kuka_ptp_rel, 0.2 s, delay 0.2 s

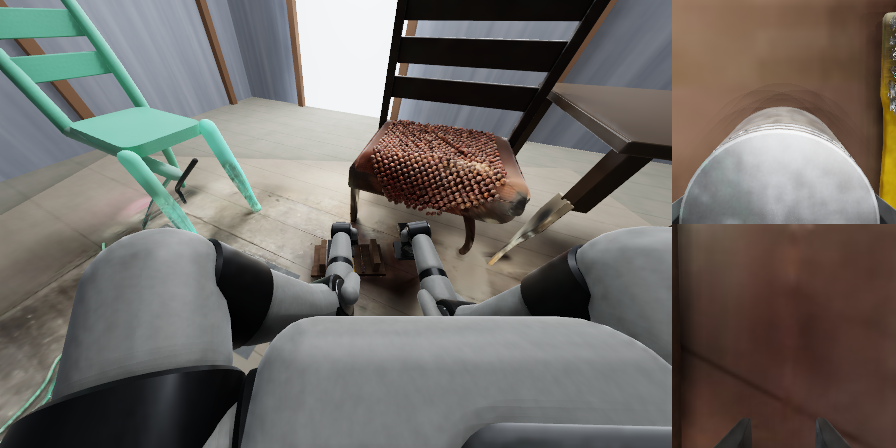R joints -2 -4 5 -84 -21 68 -18, 542 -212 -1, 31 0 -95, 4 -100 1, 22. L joints -1 -30 8 -66 -26 55 4, 559 38 -10, 34 -1 -94, 0 -100 1, 53. Torso joints 46. Base. Camera 61 60 683, 70 0 -72, 0 -100 0

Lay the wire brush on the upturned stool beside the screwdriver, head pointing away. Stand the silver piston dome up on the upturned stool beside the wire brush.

R: GRIP(23.0)
L: PTP_REL {A1 -0.98, A2 0.00, A3 1.17, A4 2.29, A5 0.00, A6 -1.46, A7 0.18}
L: GRIP(11.7)
